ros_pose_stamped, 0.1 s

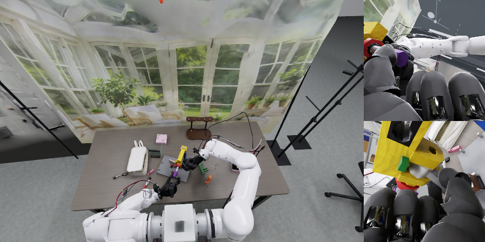R 413 -31 185, 38 78 -49, 91 -42 4, 7, tips -9 -141 202, -1 -148 191, -10 -118 108, 4 -116 106, 15 -113 97. L 316 27 213, 82 -29 50, -35 -94 1, 16, tips -9 143 196, -1 155 181, -8 128 111, 4 125 96, 20 119 86. Camera -103 -8 1268, 65 -3 -76, -5 -100 -1
right_pose: {position: {x: 0.4133, y: -0.0311, z: 0.1852}, orientation: {x: -0.721, y: -0.475, z: -0.434, w: 0.255}}
right_gripper: {position: 0.0069}
right_thumb: {thumb_x: -0.0088, thumb_y: -0.1413, thumb_z: 0.2019}
right_index: {index_x: -0.0006, index_y: -0.1480, index_z: 0.1910}
right_middle: {middle_x: -0.0098, middle_y: -0.1176, middle_z: 0.1080}
right_ring: {ring_x: 0.0042, ring_y: -0.1155, ring_z: 0.1065}
right_little: {little_x: 0.0152, little_y: -0.1127, little_z: 0.0966}
left_pose: {position: {x: 0.3159, y: 0.0274, z: 0.2128}, orientation: {x: 0.494, y: -0.082, z: 0.852, w: 0.155}}
left_gripper: {position: 0.0160}
left_thumb: {thumb_x: -0.0093, thumb_y: 0.1434, thumb_z: 0.1961}
left_index: {index_x: -0.0014, index_y: 0.1550, index_z: 0.1812}
left_middle: {middle_x: -0.0079, middle_y: 0.1284, middle_z: 0.1112}
left_ring: {ring_x: 0.0043, ring_y: 0.1249, ring_z: 0.0963}
left_little: {little_x: 0.0203, little_y: 0.1187, little_z: 0.0862}

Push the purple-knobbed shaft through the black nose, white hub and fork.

right_pose: {position: {x: 0.4132, y: -0.0311, z: 0.1851}, orientation: {x: -0.721, y: -0.476, z: -0.434, w: 0.256}}
right_gripper: {position: 0.0000}
right_thumb: {thumb_x: -0.0092, thumb_y: -0.1418, thumb_z: 0.2018}
right_index: {index_x: -0.0007, index_y: -0.1484, index_z: 0.1913}
right_middle: {middle_x: -0.0097, middle_y: -0.1176, middle_z: 0.1081}
right_little: {little_x: 0.0151, little_y: -0.1128, little_z: 0.0964}
left_pose: {position: {x: 0.3177, y: 0.0265, z: 0.2128}, orientation: {x: 0.494, y: -0.082, z: 0.851, w: 0.156}}
left_gripper: {position: 0.0000}
left_thumb: {thumb_x: -0.0096, thumb_y: 0.1439, thumb_z: 0.1959}
left_index: {index_x: -0.0015, index_y: 0.1553, index_z: 0.1814}
left_middle: {middle_x: -0.0080, middle_y: 0.1285, middle_z: 0.1111}
